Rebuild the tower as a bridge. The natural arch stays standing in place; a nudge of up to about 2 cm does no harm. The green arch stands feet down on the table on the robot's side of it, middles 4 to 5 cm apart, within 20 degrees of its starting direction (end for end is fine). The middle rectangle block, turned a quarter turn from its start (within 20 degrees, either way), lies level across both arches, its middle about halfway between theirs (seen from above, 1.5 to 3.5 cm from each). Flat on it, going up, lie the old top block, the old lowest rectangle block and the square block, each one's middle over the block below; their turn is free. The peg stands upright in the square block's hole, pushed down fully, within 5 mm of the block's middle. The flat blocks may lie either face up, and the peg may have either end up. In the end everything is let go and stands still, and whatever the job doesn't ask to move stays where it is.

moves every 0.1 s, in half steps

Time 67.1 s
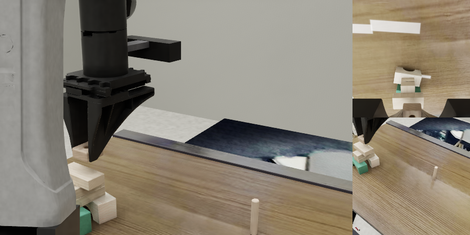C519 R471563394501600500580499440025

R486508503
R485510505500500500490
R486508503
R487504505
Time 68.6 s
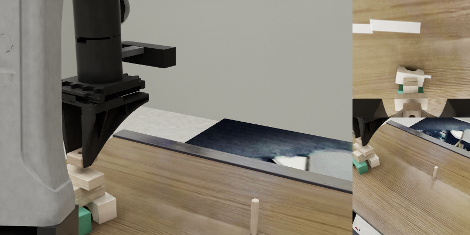C519 R469565393501600500580499440025

hold
R500498504
R500498504
R500498504
R500498504
R500504502498500502490
R500512500494500501490
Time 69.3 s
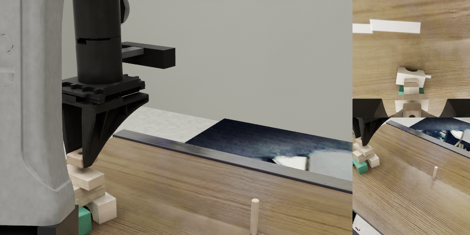C519 R469565394501600499580498440025

R500514498494500501490
R500514496494500501490
R500506496496500502522
R500502496498500502522
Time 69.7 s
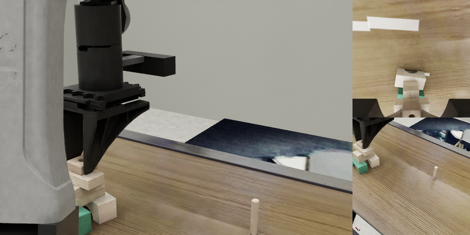C519 R469567394501600496580497440039

R500500498498500500516
hold
hold
R500500496
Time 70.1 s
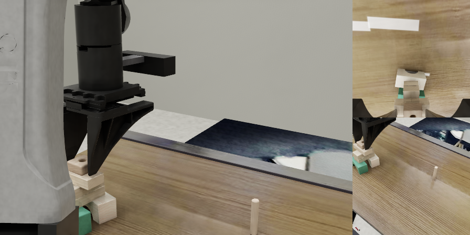C519 R469567394501600497580497440046

R500500496
R502470502504500500500
R501438508508500501500
R509428511508500501500
R515428508510500501500
